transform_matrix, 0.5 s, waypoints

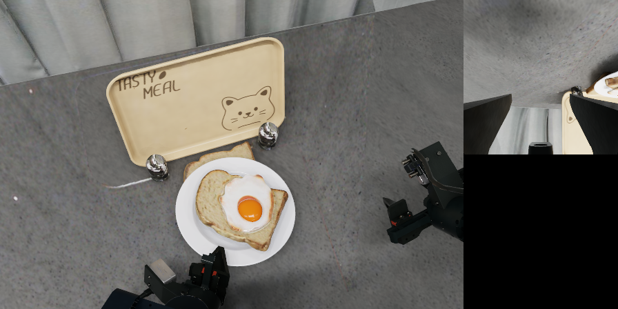R 349 -310 121, 63 12 -77, -17 99 1, 69. L 358 -8 54, 75 -50 -43, -35 25 -90, 7. Camera 186 25 839, 39 -12 -91, -29 -96 0
right matrix: -0.756 -0.170 0.632 0.349 -0.125 0.985 0.116 -0.310 -0.643 0.008 -0.766 0.121; gripper: 0.069
left matrix: -0.564 -0.353 0.746 0.358 -0.826 0.253 -0.504 -0.008 -0.011 -0.901 -0.434 0.054; gripper: 0.007

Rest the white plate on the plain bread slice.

right matrix: -0.757 -0.172 0.630 0.348 -0.126 0.985 0.118 -0.310 -0.641 0.009 -0.768 0.121; gripper: 0.070
left matrix: -0.559 -0.401 0.726 0.364 -0.829 0.277 -0.485 -0.011 -0.007 -0.873 -0.487 0.048; gripper: 0.045
